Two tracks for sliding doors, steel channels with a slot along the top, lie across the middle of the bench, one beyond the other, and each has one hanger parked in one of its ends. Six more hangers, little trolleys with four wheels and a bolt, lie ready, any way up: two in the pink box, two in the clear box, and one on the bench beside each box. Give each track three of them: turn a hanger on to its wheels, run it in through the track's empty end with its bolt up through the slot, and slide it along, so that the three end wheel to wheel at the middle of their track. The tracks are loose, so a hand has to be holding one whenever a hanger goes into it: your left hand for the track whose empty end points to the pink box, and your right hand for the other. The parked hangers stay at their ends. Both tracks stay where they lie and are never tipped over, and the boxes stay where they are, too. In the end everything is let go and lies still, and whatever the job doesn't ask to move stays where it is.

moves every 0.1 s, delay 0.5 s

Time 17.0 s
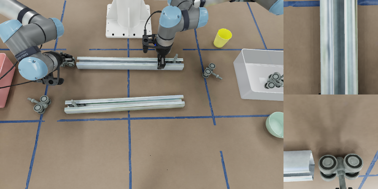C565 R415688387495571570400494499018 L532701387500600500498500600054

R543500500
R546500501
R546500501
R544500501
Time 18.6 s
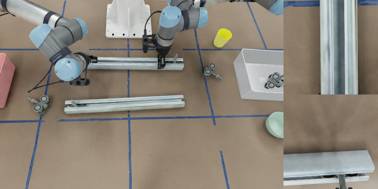C565 R441689387495571570400494499018 L532701387500600500498500600054

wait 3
R500500499500500500521
R500500499500500500521
R501490489500500500521
R502480479500500500521
R492468470499500502521
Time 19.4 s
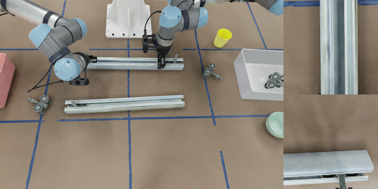C565 R440689388495571570400494499018 L532701387500600500498500600054

R481459464499501503506
R455455462495505510500
R434454463491508516500
R415458464483515526500
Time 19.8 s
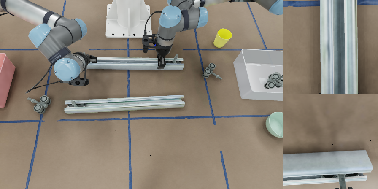C565 R440688387495571570400494499026 L532701387500600500498500600054

R401464464477520535500
R393471464471525540500
R388477463467529543500
R386483462463531543500
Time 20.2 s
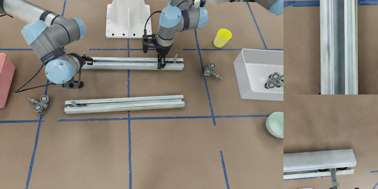C565 R434678377493573568401489501039 L532701387500600500498500600054

R385488462460533542500
R385492461458534540500
R384495461456534538500
R384498461453534535500
